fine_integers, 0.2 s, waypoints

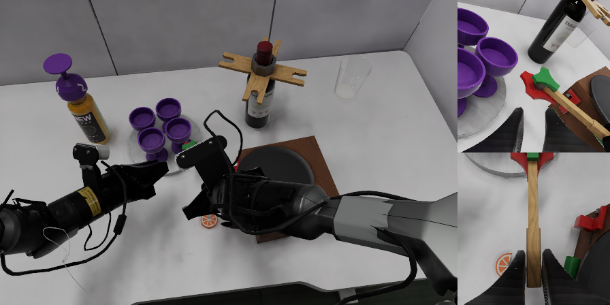R 287 -4 113, 49 17 -86, 41 -91 5, 11. L 336 103 124, 59 -71 -38, -49 -69 53, 16. Camera 17 1 694, 51 -5 -86, -10 -99 0
28652,-420,11291,-28975,-6476,-8211,1071,33607,10280,12390,21054,-2877,10421,1616

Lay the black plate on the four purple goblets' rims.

29758,-2520,13731,-29253,-6393,-8081,0,32896,8421,12165,20690,-1757,9616,1700
